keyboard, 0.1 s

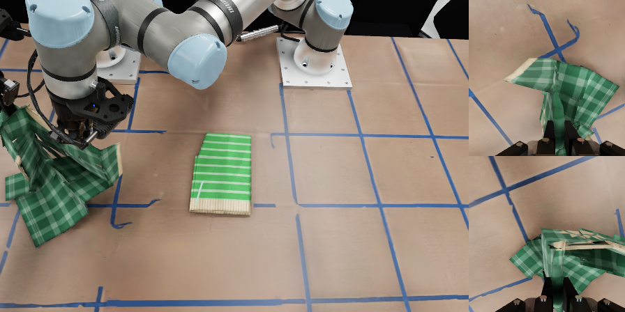R -450 560 422, 0 99 -16, 94 -5 -33, 12. L -280 565 357, -25 97 -1, -42 -11 -90, 11. Camera 810, 6 86 50, 100 -7 0

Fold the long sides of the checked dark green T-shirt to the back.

R> d1 r4 s4 e1 x12 L> d3 r4 s3 q1 x11
